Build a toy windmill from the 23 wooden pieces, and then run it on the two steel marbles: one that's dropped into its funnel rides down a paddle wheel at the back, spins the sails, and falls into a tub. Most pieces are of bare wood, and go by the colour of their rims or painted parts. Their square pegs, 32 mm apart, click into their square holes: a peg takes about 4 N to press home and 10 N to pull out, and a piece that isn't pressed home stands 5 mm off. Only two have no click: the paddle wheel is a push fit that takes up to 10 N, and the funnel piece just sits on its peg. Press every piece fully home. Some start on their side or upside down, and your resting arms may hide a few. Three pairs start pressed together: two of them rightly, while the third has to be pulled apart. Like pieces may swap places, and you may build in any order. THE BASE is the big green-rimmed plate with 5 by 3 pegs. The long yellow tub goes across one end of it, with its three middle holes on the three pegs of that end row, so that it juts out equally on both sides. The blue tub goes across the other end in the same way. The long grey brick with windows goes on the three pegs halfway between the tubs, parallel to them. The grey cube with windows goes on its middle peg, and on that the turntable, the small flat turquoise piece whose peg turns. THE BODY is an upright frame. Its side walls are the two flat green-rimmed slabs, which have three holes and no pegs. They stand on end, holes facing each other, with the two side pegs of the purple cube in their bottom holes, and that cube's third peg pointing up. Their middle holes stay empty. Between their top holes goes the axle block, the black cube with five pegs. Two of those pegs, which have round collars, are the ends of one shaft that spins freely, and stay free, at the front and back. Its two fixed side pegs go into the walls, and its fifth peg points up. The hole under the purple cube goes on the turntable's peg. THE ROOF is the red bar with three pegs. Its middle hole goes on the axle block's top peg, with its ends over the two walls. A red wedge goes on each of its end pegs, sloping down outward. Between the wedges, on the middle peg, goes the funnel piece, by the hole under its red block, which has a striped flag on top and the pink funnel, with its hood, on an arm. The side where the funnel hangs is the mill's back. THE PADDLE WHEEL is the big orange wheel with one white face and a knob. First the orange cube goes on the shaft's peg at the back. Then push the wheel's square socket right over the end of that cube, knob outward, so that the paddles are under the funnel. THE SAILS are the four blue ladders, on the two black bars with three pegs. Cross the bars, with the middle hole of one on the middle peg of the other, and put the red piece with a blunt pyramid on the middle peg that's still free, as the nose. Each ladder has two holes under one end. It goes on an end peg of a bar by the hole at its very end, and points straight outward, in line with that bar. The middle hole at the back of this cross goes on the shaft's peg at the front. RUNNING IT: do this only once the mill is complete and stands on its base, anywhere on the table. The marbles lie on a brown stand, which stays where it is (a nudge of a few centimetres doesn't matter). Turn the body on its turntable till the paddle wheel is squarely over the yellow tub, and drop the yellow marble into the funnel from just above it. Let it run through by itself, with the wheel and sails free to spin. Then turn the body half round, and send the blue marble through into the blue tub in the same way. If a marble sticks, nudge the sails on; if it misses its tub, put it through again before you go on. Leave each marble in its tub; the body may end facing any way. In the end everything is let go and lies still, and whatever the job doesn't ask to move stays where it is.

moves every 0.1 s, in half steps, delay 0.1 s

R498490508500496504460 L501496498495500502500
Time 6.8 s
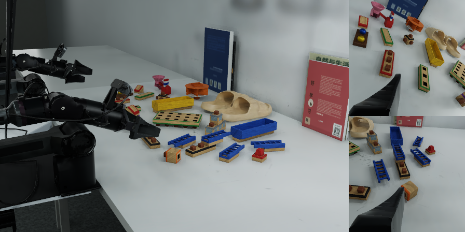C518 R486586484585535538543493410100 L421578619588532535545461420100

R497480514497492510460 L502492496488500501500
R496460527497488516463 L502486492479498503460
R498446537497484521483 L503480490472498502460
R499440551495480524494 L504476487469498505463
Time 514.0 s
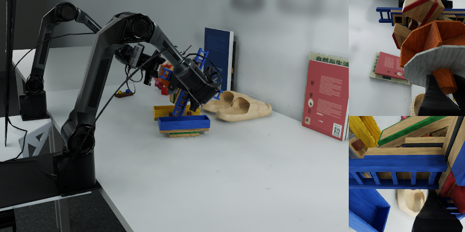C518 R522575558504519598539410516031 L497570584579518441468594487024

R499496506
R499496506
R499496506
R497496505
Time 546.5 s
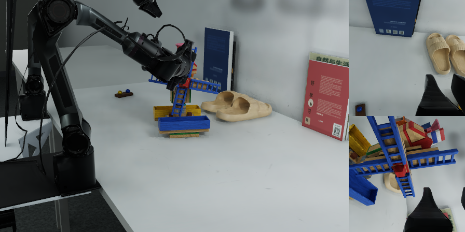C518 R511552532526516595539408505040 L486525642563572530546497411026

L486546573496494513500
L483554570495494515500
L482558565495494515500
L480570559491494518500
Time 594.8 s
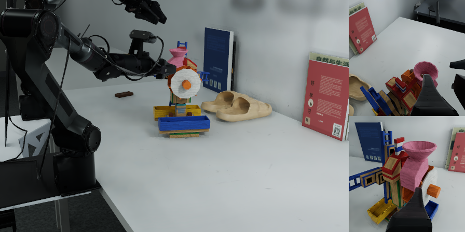C518 R496557532569516570571503430060 L491523558572551452441507419032

hold
hold
hold
hold
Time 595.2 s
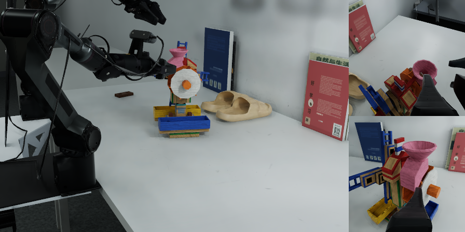C518 R496557532569516570571503430060 L491524557571552452441506419032

hold
hold
hold
hold
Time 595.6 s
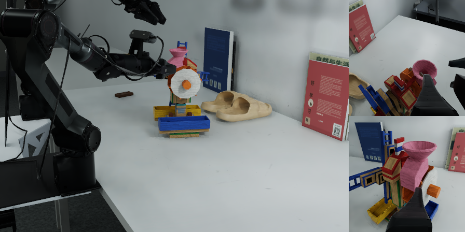C518 R496557532569516570571503430060 L491524557571552452441506419032

hold
hold
hold
hold
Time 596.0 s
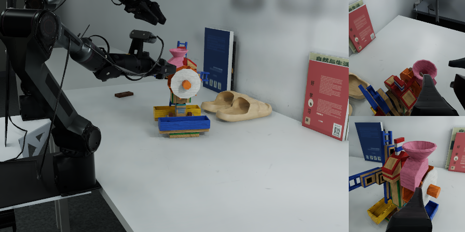C518 R496557532569516570571503430060 L491524557571552452441506419032

hold
hold
hold
hold
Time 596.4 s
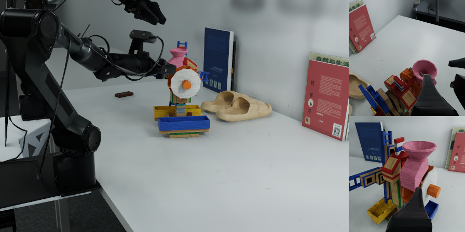C518 R496557532569516570571503430060 L491524557571552452441506419032

done
